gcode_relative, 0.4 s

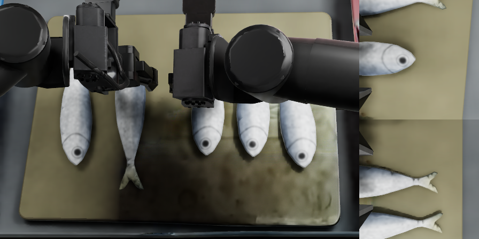R 446 41 872, 22 0 -97, -1 -100 0, 68. L 455 176 865, 10 -3 -99, 5 -100 4, 73. Camera 153 -2 1624, 30 11 -95, 3 -99 -10

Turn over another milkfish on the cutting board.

T1 G91 G1 X0.2 Y-0.8 Z7.3
T2 G91 G1 X0.8 Y0.8 Z-1.2 A0.6 B0.1 C0.0 S73.2
